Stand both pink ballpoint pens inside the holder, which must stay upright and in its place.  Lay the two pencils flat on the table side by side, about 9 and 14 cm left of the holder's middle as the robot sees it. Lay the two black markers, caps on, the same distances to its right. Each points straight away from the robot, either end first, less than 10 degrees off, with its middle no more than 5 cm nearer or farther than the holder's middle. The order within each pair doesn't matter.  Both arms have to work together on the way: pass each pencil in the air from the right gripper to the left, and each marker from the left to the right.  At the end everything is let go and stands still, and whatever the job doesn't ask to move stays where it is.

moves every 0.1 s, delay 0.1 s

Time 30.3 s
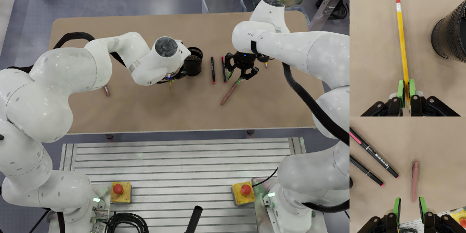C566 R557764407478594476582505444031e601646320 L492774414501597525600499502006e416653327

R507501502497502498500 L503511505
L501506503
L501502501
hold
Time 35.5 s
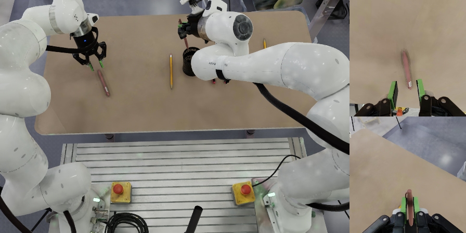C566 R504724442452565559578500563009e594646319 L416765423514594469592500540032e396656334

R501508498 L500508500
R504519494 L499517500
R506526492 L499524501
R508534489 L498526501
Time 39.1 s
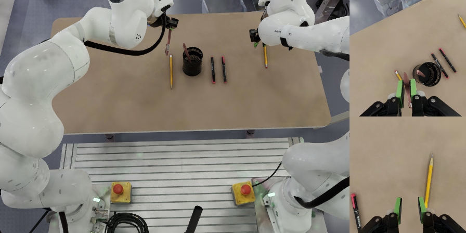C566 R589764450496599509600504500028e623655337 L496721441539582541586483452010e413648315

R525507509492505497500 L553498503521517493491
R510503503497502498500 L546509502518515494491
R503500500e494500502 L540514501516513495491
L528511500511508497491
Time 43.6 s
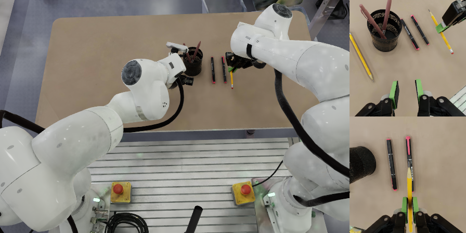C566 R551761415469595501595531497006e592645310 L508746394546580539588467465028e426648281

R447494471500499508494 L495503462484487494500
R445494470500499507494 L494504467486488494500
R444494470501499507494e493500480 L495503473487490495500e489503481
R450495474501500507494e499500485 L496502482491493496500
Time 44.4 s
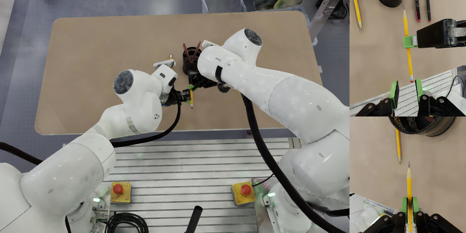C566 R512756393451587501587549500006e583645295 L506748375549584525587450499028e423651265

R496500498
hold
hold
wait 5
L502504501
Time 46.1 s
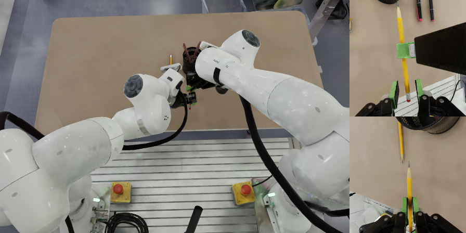C566 R511756392450587501587550500006e583646294 L512758377549583526586450499028e424647281

L501500501500500500472
L500500500500499500476
L500500500500499500486
R500500500500500501526 L501500500500500500494
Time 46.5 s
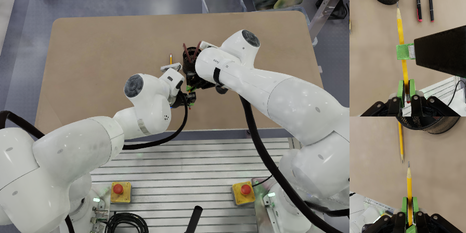C566 R511756392450587501587550500006e583646294 L512758378549583526586450499007e424647281

R500500500500500501526 L500500500500500500494
R503496500500500501524 L500500500500500500494
R505491500500500500516
R511482498500500500508 L494502506500500503494
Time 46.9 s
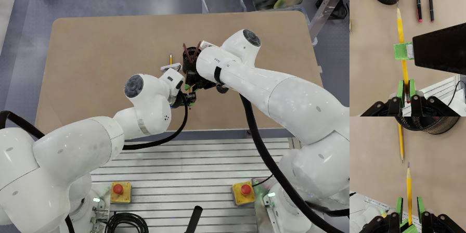C566 R512755392450587500587550500027e583646293 L512758378549583526586450499007e425647281

R515475496 L488503512500500506494
R523473492 L474507526500499512494
R528475490 L466509535500499517494
R529482488 L457512544500499521494
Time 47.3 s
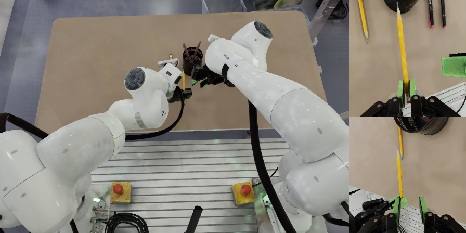C566 R519746391450587500587550499031e581647283 L504760385538589526592460500007e428649282

R527487488 L456512546500499522494e524507519
R519493490 L459515545500498520494e525508525
R512495493 L465516544500498518494
R504497496 L479521538500499513494
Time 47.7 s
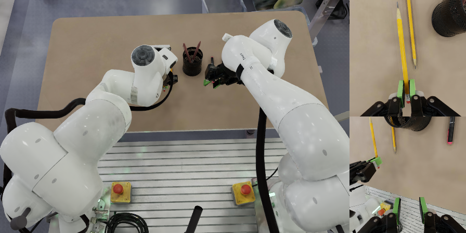C566 R529741388450587500587550499031e580650275 L484766403510596526599489501007e438652289

R502499498 L490526532501500509494
Re505498500 L501525521501500503494
L503521515
L504512506
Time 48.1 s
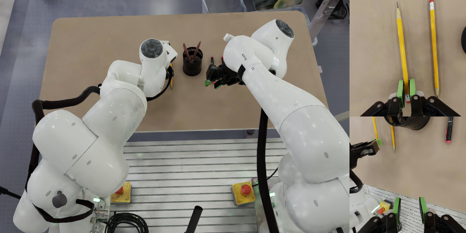C566 R530740387450587500587550500031e580650274 L479776414499597526600500503007e449658298

L502507503
L501501501
hold
hold
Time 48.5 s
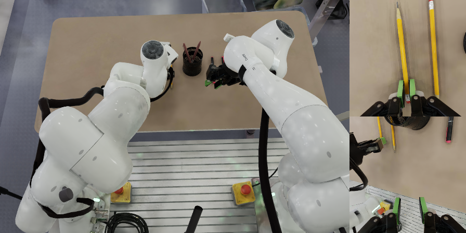C566 R530740387450587500587550500031e581649274 L480779415500597526600500502007e450660301

hold
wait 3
L500500500500500500526
L500500500500500500526
L500500500500500500523
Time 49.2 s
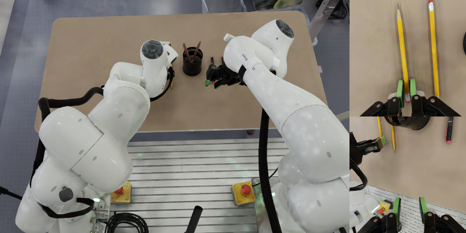C566 R530740387450587500587550500031e581649274 L480778416500597526600499502013e450660301

L500500500500500500514
L500494499500500500505
L500489498
L498477491
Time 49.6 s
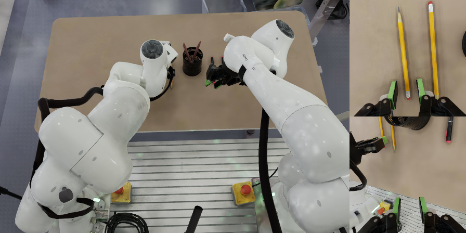C566 R530740387450587500587550500031e581649274 L480777416500596527600499502032e449659299

L495468485
L490465475
L486468470
L487479474
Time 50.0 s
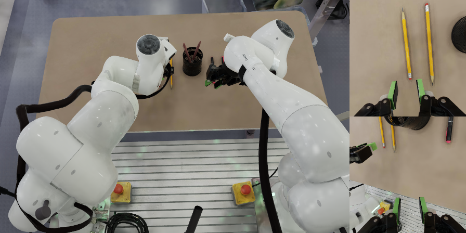C566 R530740387450587500587550500031e581649274 L478764409500596526600499502032e442654292

L491486481
L493496492
L497500496
L498502499
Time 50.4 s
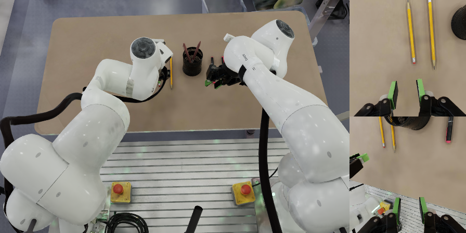C566 R530740387450587500587550500031e581649274 L476759403500596527600499502032e438652282

L499502500
hold
hold
hold
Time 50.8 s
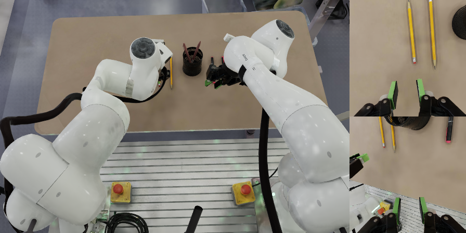C566 R530740387450587500587550500031e581649274 L476759403500596526600499502032e438652282

hold
hold
hold
hold
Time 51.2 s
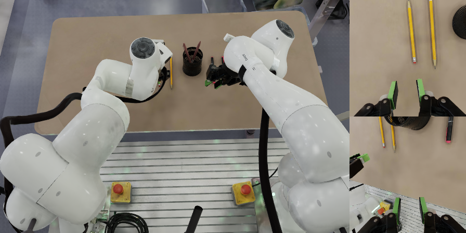C566 R530740387450587500587550500031e581649274 L475759403500597526600499502032e438652283

hold
hold
hold
hold
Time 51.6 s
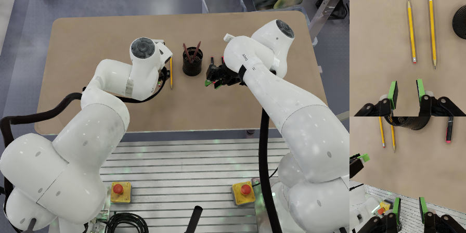C566 R530740387450587500587550500031e581649274 L475759403500597526600499502032e438652283

done
